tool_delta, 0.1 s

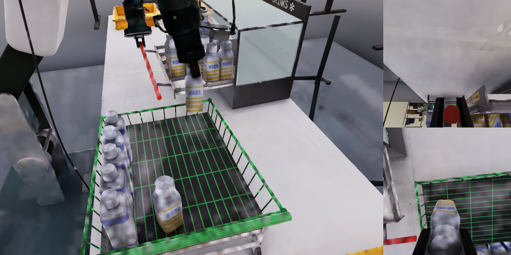R -3 312 623, 19 98 1, 14 -1 -99, 36. L -239 445 1133, 15 82 -55, 96 0 27, 15. Camera 575, -2 63 77, 100 3 0

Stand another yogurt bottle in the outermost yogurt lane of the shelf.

R514434490502501493464 L500500500500500500485
